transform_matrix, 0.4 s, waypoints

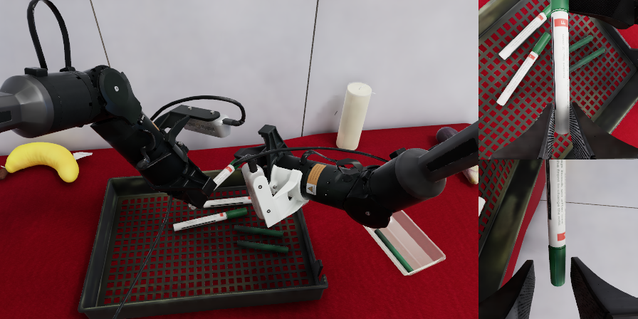R 433 -28 136, 66 69 -29, 16 25 95, 31. L 364 57 139, 7 -40 -91, -66 -70 26, 13. Camera -16 6 570, 73 -4 -69, -8 -100 -3
right matrix: -0.733 0.158 0.662 0.433 0.678 0.252 0.690 -0.028 -0.058 0.955 -0.292 0.136; gripper: 0.031
left matrix: 0.746 -0.662 0.072 0.364 -0.585 -0.703 -0.404 0.057 0.318 0.259 -0.912 0.139; gripper: 0.013

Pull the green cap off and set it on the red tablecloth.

right matrix: -0.726 0.167 0.667 0.441 0.686 0.245 0.685 -0.021 -0.049 0.955 -0.292 0.135; gripper: 0.032
left gripper: 0.000
